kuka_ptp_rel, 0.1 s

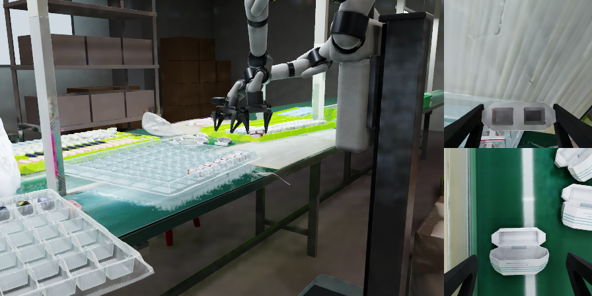R joints -49 18 -55 -76 4 31 -58, 522 27 54, 1 47 -88, 100 0 1, 77. L joints -101 29 -117 -104 77 47 -16, 288 141 85, -12 8 -99, -94 -34 9, 60. Camera -451 1287 304, 60 -77 -20, -79 -61 -1

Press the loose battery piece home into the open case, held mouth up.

R: PTP_REL {A1 -2.33, A2 -1.98, A3 -2.01, A4 1.27, A5 -1.69, A6 3.66, A7 -1.46}
R: GRIP(78.5)
L: PTP_REL {A1 -0.69, A2 3.89, A3 -0.97, A4 -0.11, A5 -4.55, A6 -6.18, A7 -3.75}
L: GRIP(19.2)
